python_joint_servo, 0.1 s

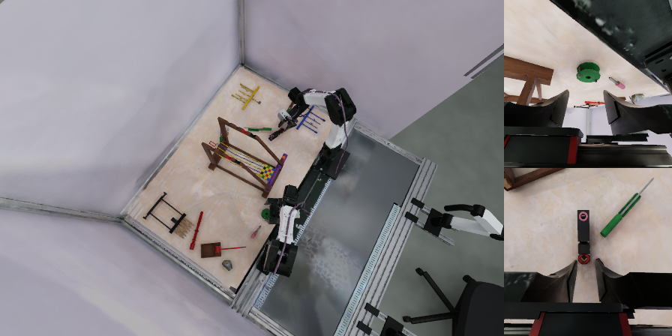R joints -24 102 56 -46 -50 -97, 301 -319 32, 27 73 -63, 94 -34 1, 37. L joints -73 81 45 -58 -13 73, 123 146 61, 18 12 -98, -55 84 0, 72. Camera 128 300 1298, 15 -24 -96, -84 -54 1
right.servo_j([-0.424, 1.789, 0.969, -0.805, -0.874, -1.686])
right.gripper.move(0.037)
left.servo_j([-1.282, 1.420, 0.794, -1.009, -0.220, 1.267])
left.gripper.move(0.072)

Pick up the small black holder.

right.servo_j([-0.394, 1.820, 0.920, -0.714, -0.905, -1.640])
right.gripper.move(0.039)
